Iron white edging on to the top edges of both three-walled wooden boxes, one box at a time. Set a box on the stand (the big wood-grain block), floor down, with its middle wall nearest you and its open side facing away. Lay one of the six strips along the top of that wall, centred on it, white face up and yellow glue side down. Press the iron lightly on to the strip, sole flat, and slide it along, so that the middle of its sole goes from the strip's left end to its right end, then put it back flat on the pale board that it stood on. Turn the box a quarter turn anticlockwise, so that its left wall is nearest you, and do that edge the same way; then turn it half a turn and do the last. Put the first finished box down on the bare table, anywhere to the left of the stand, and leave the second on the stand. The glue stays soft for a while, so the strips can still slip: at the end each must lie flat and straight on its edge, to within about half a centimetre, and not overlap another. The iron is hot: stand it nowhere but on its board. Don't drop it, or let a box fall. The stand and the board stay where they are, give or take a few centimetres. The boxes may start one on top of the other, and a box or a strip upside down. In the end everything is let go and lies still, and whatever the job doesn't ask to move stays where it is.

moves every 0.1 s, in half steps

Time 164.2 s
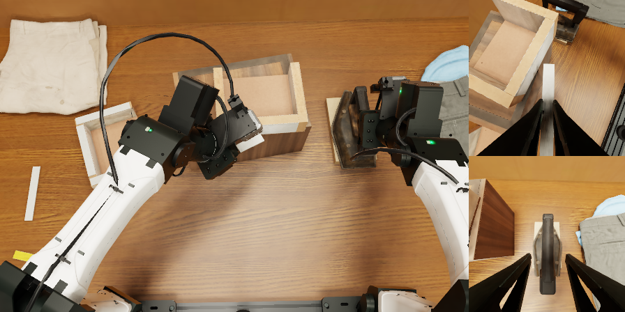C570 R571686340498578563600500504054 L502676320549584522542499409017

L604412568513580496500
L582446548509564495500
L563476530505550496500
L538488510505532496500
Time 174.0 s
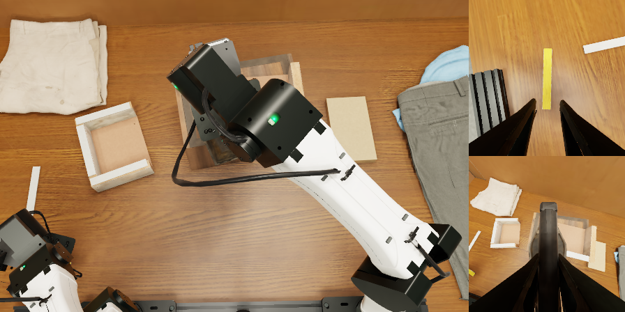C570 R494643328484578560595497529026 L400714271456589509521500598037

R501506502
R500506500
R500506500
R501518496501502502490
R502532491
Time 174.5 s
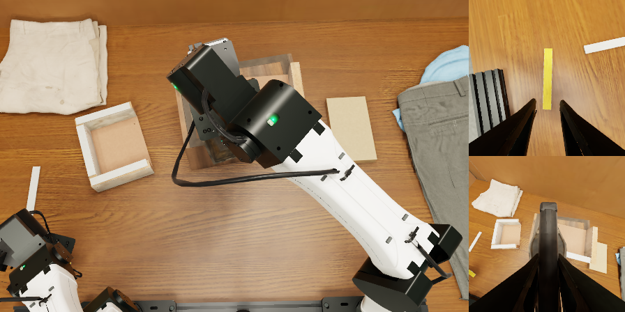C570 R493644329483577561595498530026 L400714271456589509521500598037

R507544488
R512544482
R505548488495504497490
R500554494495504497490
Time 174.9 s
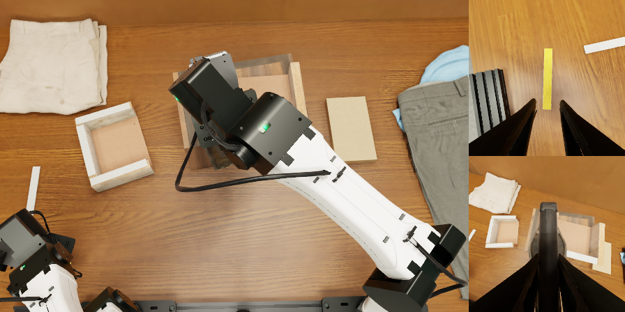C570 R493653329484579560595497530026 L400714271456589509521500598037

R502540493
R506524490
R507520488
R507520488
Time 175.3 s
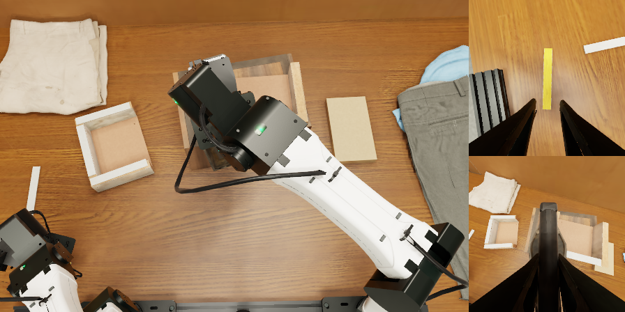C570 R493654329484578560596497529026 L400714271456589509521501598037

R507520488
R506518490
R504518493
R503518495
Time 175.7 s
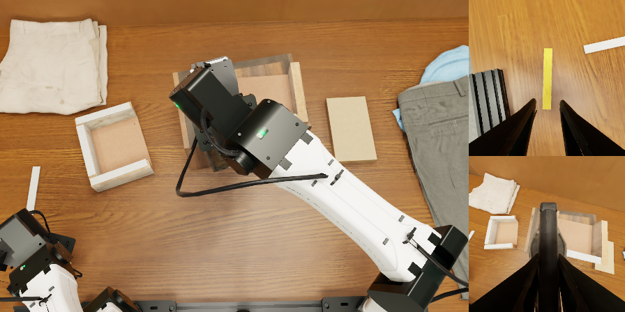C570 R493654328485578561596497528026 L400714271456589509521501598037

R520520497
R539520499
R552518502495498495490
R560516506495498495490
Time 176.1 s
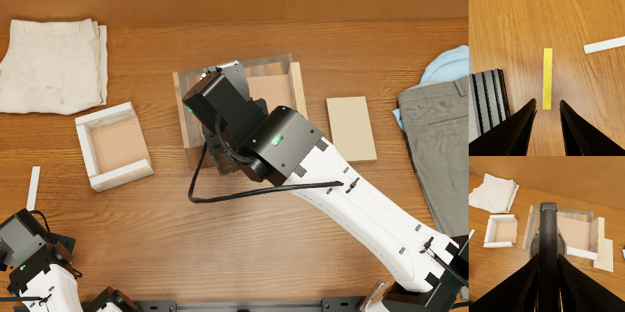C570 R498654326483578561596499528026 L400714271456589509521501598037

R564514513496498493490
R564510513496498493490
R562510514496496493490
R560508514498496494490
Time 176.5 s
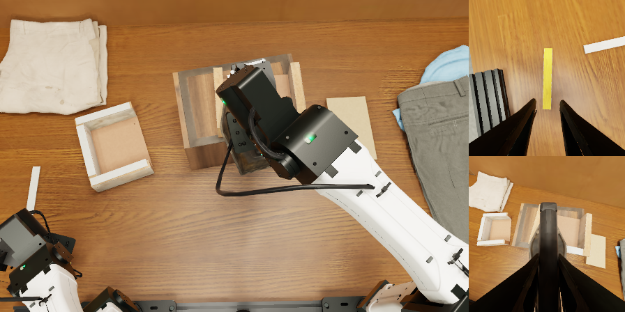C570 R508654327484579560596499526026 L400714271456589509521501598037

R560506514498494494490
R560504514498494494490
R560504514500494494490
R558504513500494494490
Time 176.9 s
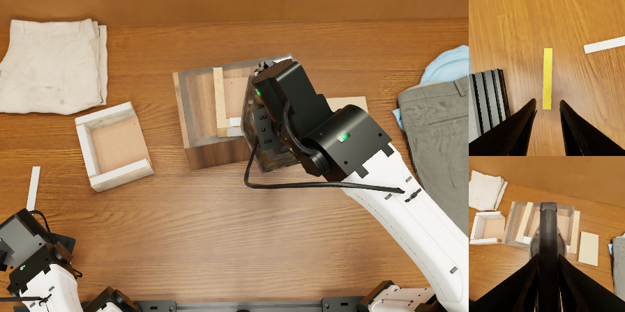C570 R518654328485579559597499526026 L400714271456589509521501598037

R558502513500494494490
R556502513500494494490
R556502513501492496490
R556502513501492496490
